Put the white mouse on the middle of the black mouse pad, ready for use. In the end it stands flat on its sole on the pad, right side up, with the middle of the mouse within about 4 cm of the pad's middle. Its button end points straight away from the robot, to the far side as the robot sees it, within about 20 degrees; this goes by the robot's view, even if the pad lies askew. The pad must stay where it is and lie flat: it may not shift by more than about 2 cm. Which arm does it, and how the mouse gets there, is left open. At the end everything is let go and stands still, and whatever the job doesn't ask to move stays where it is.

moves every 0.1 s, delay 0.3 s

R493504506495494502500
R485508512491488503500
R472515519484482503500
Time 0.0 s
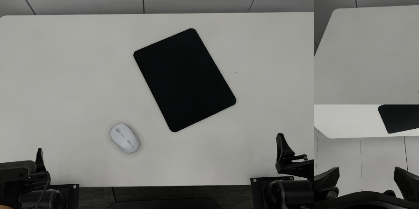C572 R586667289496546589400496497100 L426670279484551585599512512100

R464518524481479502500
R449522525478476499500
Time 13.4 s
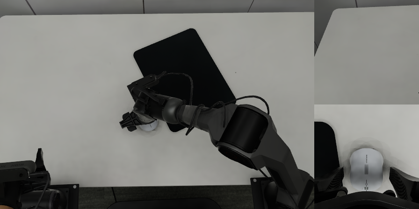C572 R496732318494599514411501455080 L426670279484551585599512512100

R499505502500500501488
R499503502500500501488
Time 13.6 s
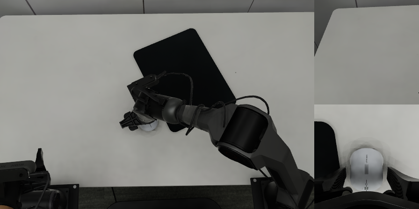C572 R496733318495599514411501455073 L426670279484551585599512512100

R499501501500501501488
R500501500499501500488
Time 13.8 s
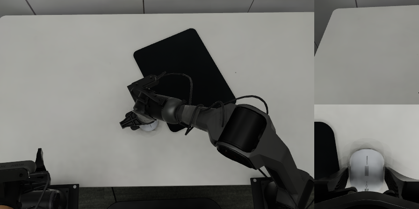C572 R496734318495599514411502455064 L426670279484551585599512512100

R500501500499500500494
R500501500500500500494
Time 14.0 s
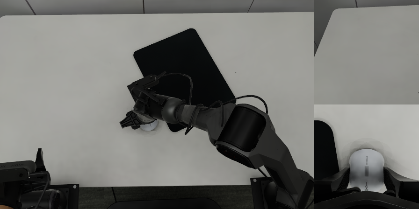C572 R496734318494599514411501455060 L426670279484551585599512512100

R501492500500500500494
R502483501500500500504
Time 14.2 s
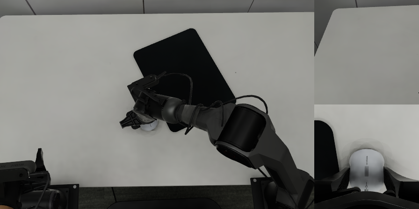C572 R496734318494599514410501455060 L426670279484551585599512512100

R507472507
R512461513
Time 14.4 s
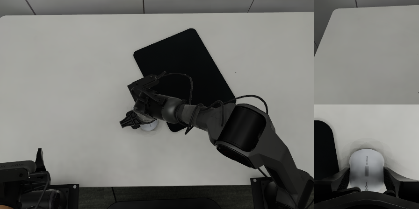C572 R496734319494599514410501456060 L426670279484551585599512512100

R508465511
R503476506
R500486501
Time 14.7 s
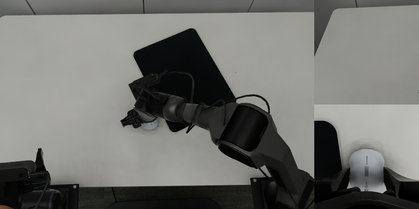C572 R498730320495599513410501456060 L426670279484551585599512512100

R499489499
R499489499
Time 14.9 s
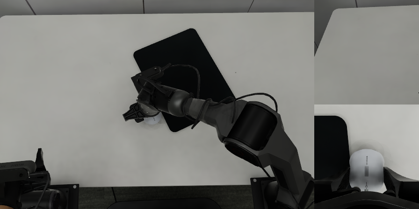C572 R499727322495599514410501456060 L426670279484551585599512512100

R499489499
R498491500
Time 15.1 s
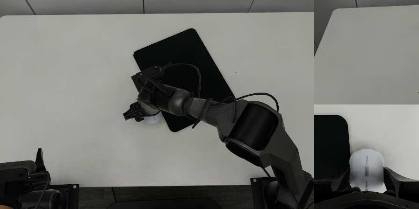C572 R499727322494599514410501456060 L426670279484551585599512512100

R498494500
R498497500
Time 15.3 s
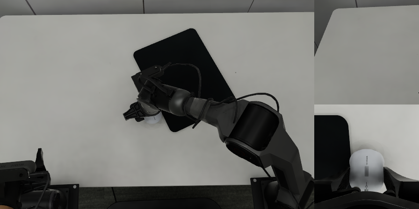C572 R499726322494599514410501456060 L426670279484551585599512512100

hold
hold
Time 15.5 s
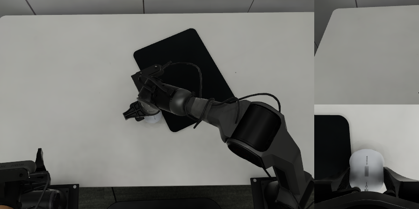C572 R499724322494599514410501456060 L426670279484551585599512512100

hold
R509497509500504500500
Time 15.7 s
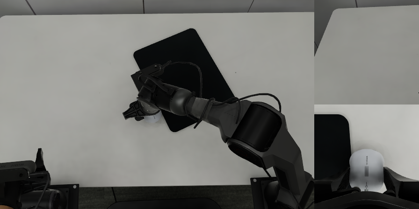C572 R499724322494599514410501456060 L426670279484551585599512512100

R518494519500508500500
R532493534500513500500
R543494545500517500500
R548498550500520499500
R549501550500520499500
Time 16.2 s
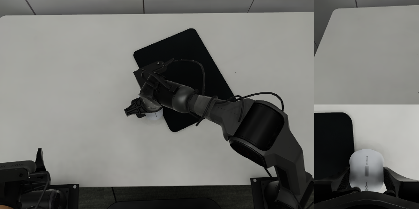C572 R501723325494599514409500459060 L426670279484551585599512512100

R544507545500518500500
R541514541499517499500
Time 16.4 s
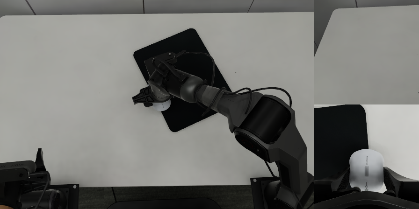C572 R508722333496599515405500468060 L426670279484551585599512512100

R532524531499514499500
R526529523498511499500
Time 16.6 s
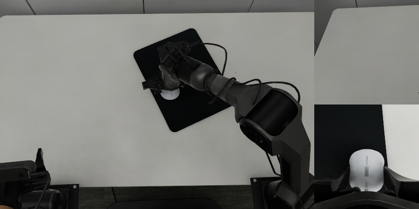C572 R515720342497599516402500478060 L426670279484551585599512512100

R516530514499507499500
R508528509500504499500
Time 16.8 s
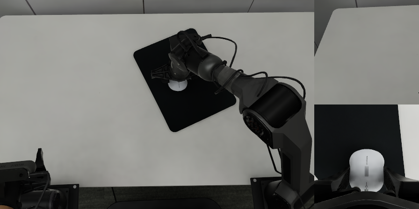C572 R522722348498599516401500487060 L426670279484551585599512512100

R502522506
R502518503
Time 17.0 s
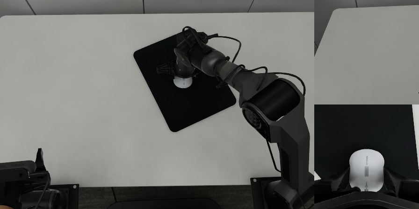C572 R526726351500599514400501492060 L426670279484551585599512512100

R502513502
R502510502
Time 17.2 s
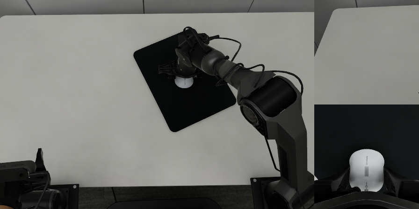C572 R526729352500599514400501494060 L426670279484551585599512512100

R503509501
R503509501
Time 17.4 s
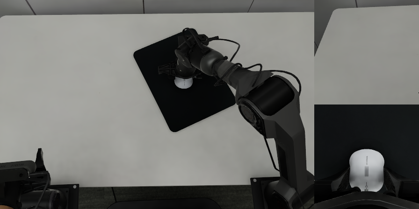C572 R526730353500599514400501494060 L426670279484551585599512512100

R503509501
R503509501
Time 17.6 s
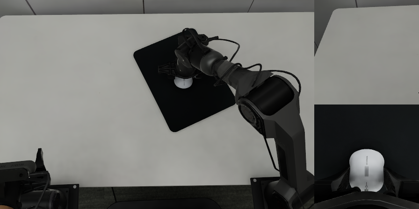C572 R526731353500599515400501494060 L426670279484551585599512512100

R503507501
R502505500
R502503500
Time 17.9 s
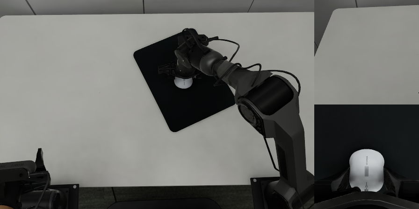C572 R526731353500599515400501495060 L426670279484551585599512512100

R502501500
hold
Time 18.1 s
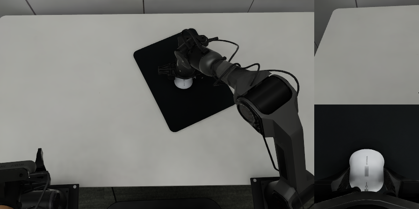C572 R526732353501599515400501495060 L426670279484551585599512512100

hold
hold
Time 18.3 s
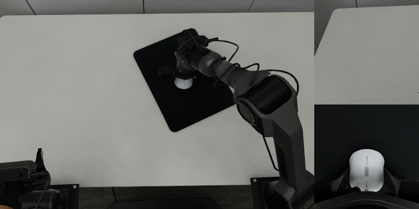C572 R527733353501599515400501495060 L426670279484551585599512512100

R500500499500499500521
R500500499500499500521
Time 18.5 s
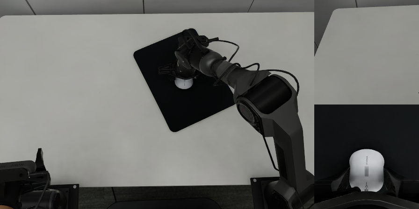C572 R527733353501599515400501495060 L426670279484551585599512512100

R500500500500500500512
hold
